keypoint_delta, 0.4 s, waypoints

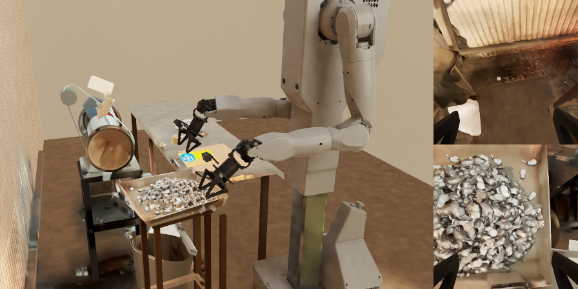R -154 699 1887, -50 85 -18, -46 -8 89, 89. L -42 679 1379, -72 62 -30, -29 13 95, 89. Base. Camera 922, 0 34 94, 100 0 0

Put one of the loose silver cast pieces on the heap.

R500500500500500500500500500 L500500500500500500501499500 B519505500
